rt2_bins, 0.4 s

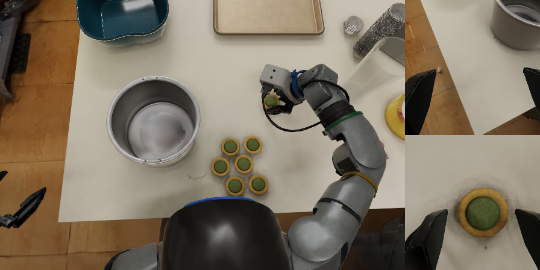R 349 -195 25, 17 31 -93, 87 -50 -1, 65. L 161 350 192, 73 -37 -58, -44 -90 2, 82. Camera 79 24 665, 29 -3 -96, -10 -100 0

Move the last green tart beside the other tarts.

0 128 128 122 129 129 128 119 128 128 128 128 128 128 0
